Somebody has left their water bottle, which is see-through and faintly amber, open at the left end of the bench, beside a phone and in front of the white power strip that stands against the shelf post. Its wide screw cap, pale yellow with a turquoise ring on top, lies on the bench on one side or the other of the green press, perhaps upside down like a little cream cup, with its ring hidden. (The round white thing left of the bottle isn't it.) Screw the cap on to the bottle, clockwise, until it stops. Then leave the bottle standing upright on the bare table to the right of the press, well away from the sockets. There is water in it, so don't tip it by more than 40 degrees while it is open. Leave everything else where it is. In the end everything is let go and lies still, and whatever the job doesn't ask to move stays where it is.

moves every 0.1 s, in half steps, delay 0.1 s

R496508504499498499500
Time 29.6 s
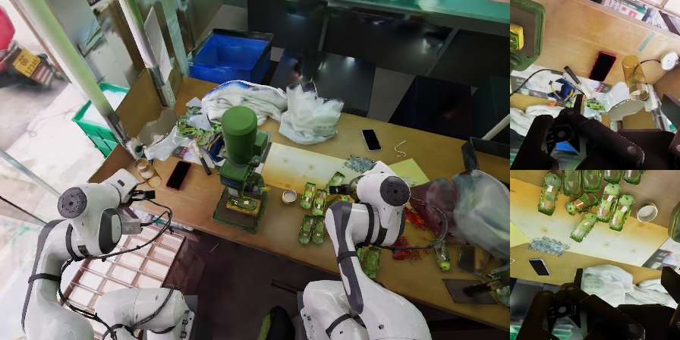C558 R579718367500588547400502497088e564671218 L399716360501587549400503496088e412675210

R493516507499494499500
R482534516494488497500
R477546522493484496500
R473554526491480495500
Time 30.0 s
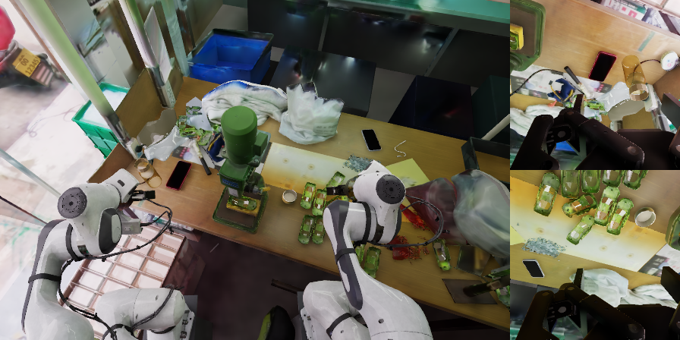C558 R577722369499589545401503491088e566669220 L399716360501587549400503496088e412675210

R474554528491480495500
R473554526491480497500
R473554529493480496500
R473556529491478495500
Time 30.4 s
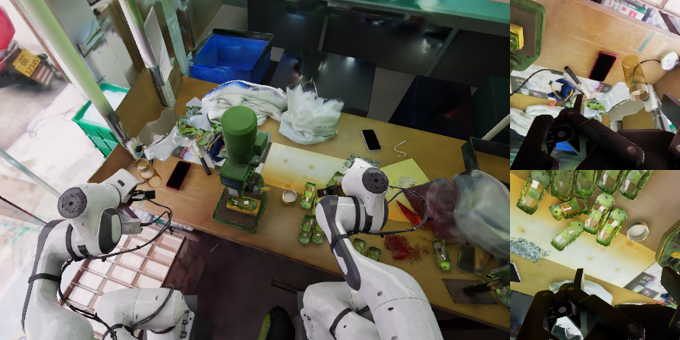C558 R571734374496592538403506476088e570661230 L399716360501587549400503496088e412675210

R474556528491478495500
R473554529491480495500
R474552528491480495500
R471554528491480495500
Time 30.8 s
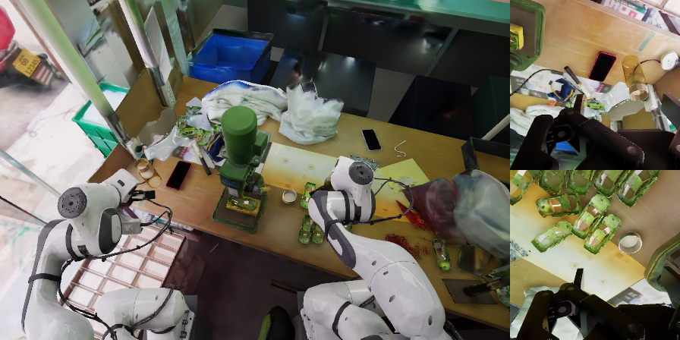C558 R565745379494595531408507460088e573653244 L399716360501587549400503496088e412675210

R473554529490480496500
R473556529490480496500
R473554529491480497500
R471554528493480496500
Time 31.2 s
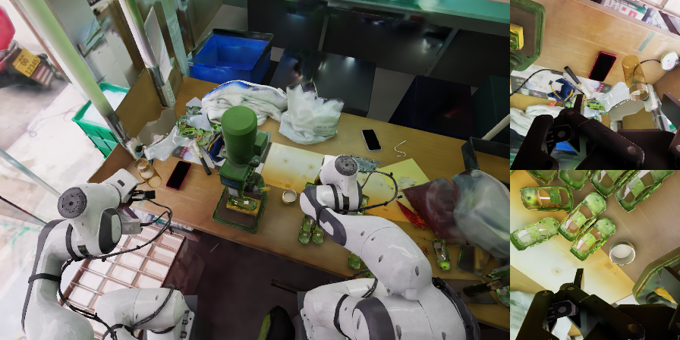C558 R559757384494597523416507447088e573647261 L399716360501587549400503496088e412675210

R473554526491480495500
R471556528491480495500
R473556529491480495500
R473556529491480497500
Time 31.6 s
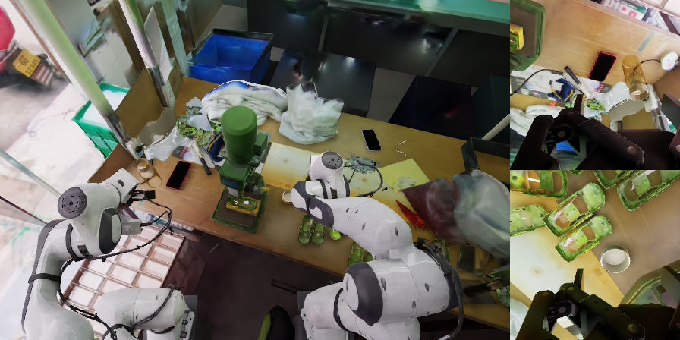C558 R554769389495599516425507434088e570646277 L399716360501587549400503496088e412675210

R473554529490480496500
R473554529490480496500
R471556528491480495500
R473552526493480496500
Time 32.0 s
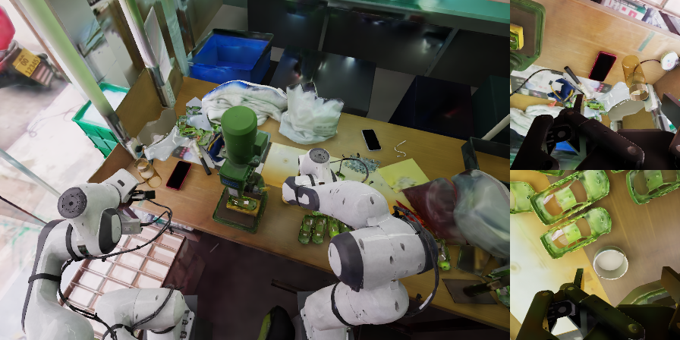C558 R548780394496600509436504423088e565647294 L399716360501587549400503496088e412675210

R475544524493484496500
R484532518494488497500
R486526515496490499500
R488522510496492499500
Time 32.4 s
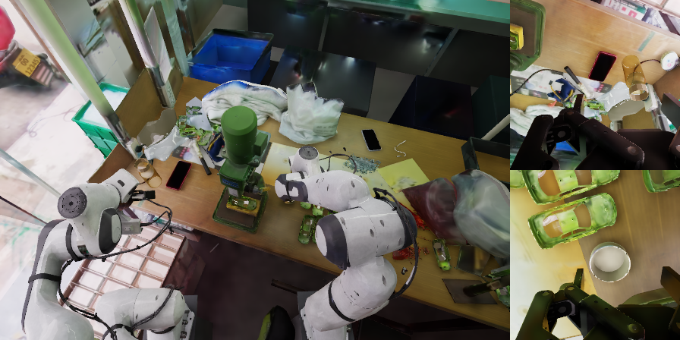C558 R544789398498600504445502416088e560651305 L399716360501587549400503496088e412675210

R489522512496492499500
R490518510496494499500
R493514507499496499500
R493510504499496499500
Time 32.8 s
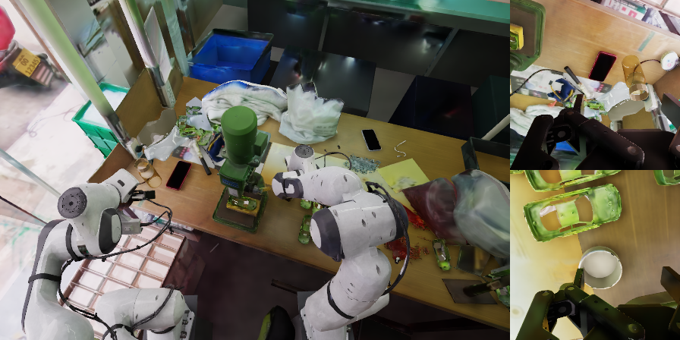C558 R542793400499600501449501414088e558653310 L399716360501587549400503496088e412675210

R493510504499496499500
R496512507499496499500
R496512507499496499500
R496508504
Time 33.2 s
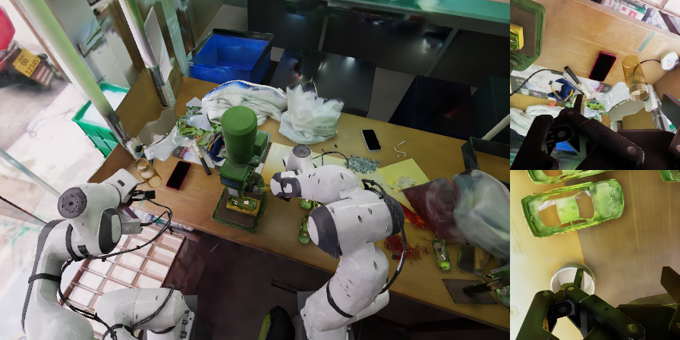C558 R541795401500600500452500412088e557654312 L399716360501587549400503496088e412675210

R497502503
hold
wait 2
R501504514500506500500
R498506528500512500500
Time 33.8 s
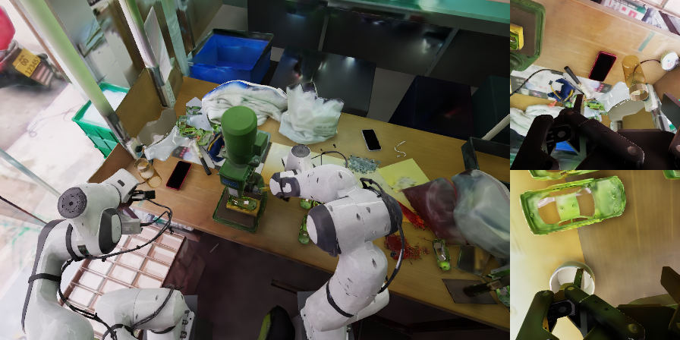C558 R540795401500600500452500412088e557655314 L399716360501587549400503496088e412675210

R498510552497520500500
R495512564497528500500
R497512571500530500500
R495512564500528500500
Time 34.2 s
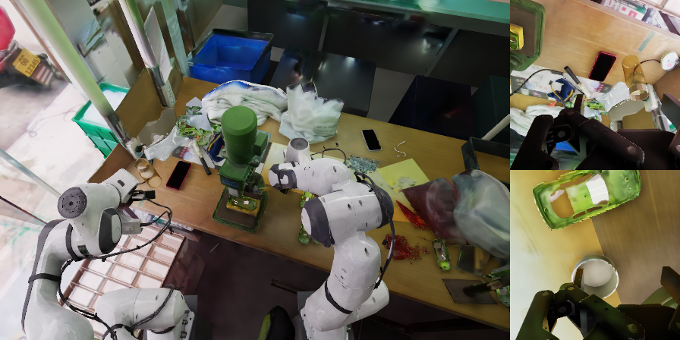C558 R540797412500600500438500422088e555659320 L399716360501587549400503496088e412675210

R496508537499516501500
R497518521497508500500
R499530513500508500500
R499528513500506500500
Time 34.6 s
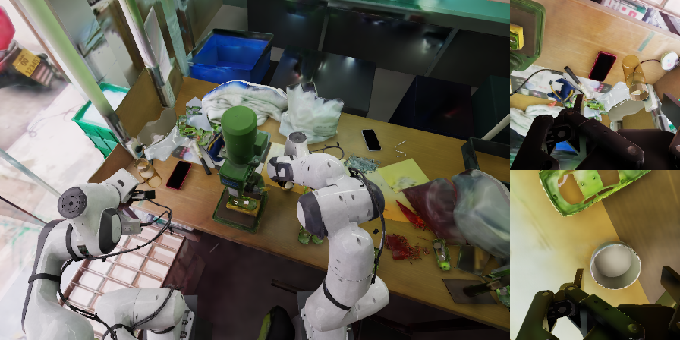C558 R540800419500600499429500429088e553663326 L399716360501587549400503496088e412675210

R497524509
R497518500
R499522499
R499524501
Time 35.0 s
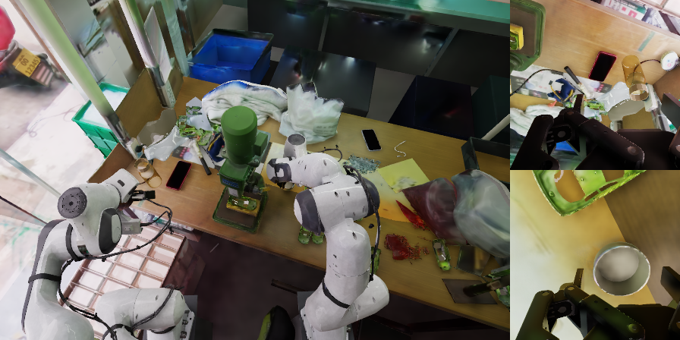C558 R539805420500600499428500431088e552666330 L399716360501587549400503496088e412675210

R499516501
R499512501
R499514501
R499518501
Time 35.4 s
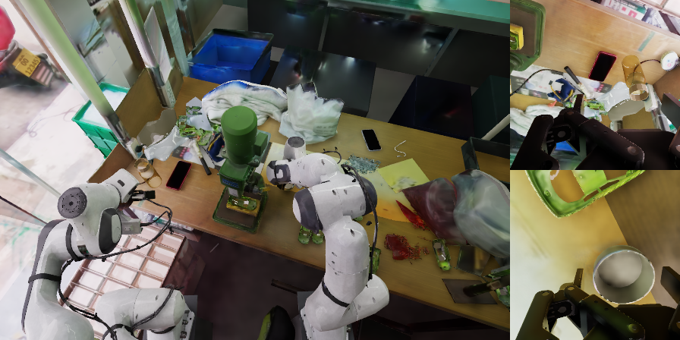C558 R540808420500600499428500431088e551668331 L399716360501587549400503496088e412675210

R499514501
R497506500500500500460
R499500501500500500460
R499500501500500500460
